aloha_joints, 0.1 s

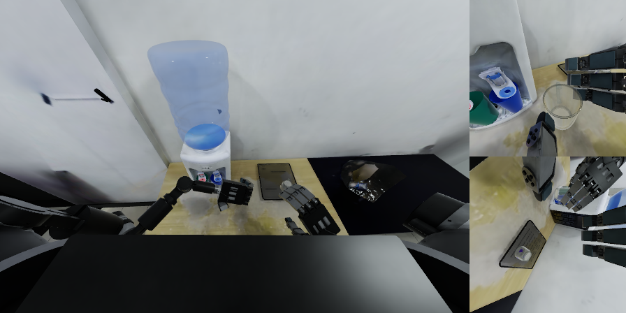R joints 68 -45 -126 -83 33 -77 -30, 260 -255 262, 57 18 -80, -82 6 -57, 92, tips -109 -50 141, -144 -155 138, -119 -175 137, -93 -193 128. L joints -92 -76 -73 92 -72 -60 -56, 394 1 182, 72 20 -67, 40 -90 16, 47, tips -109 59 136, -124 132 132, -91 140 132, -61 151 126. Torso joints 105. Base. Camera 40 1 891, 66 0 -75, 0 -100 1
[-1.610, -1.324, -1.282, 1.598, -1.249, -1.046, -0.970, 0.41, -0.109, 0.059, 0.136, -0.124, 0.132, 0.132, -0.091, 0.140, 0.132, -0.061, 0.151, 0.126, 1.180, -0.780, -2.195, -1.451, 0.571, -1.336, -0.521, 0.81, -0.109, -0.050, 0.141, -0.144, -0.155, 0.138, -0.119, -0.175, 0.137, -0.093, -0.193, 0.128, 0.105, 0.000, 0.000, 0.000]

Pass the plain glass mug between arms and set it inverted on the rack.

[-1.549, -1.374, -1.320, 1.585, -1.373, -1.005, -1.027, 0.40, -0.109, 0.058, 0.136, -0.124, 0.132, 0.131, -0.091, 0.141, 0.132, -0.061, 0.151, 0.126, 1.180, -0.780, -2.195, -1.451, 0.571, -1.336, -0.521, 0.80, -0.108, -0.050, 0.140, -0.144, -0.154, 0.138, -0.118, -0.174, 0.137, -0.093, -0.192, 0.128, 0.105, 0.000, 0.000, 0.000]
